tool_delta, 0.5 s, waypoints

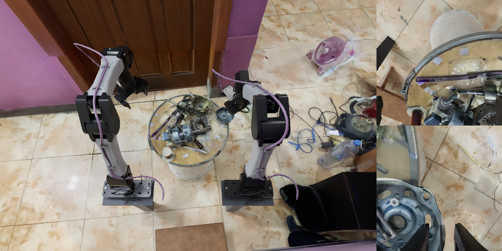R 188 920 553, -13 97 21, 84 0 55, 19. L -242 798 534, 12 99 -8, 69 -3 72, 89. Camera 968, -2 89 45, 100 2 0

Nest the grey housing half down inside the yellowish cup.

R499497503501499498501 L500500500500500500501
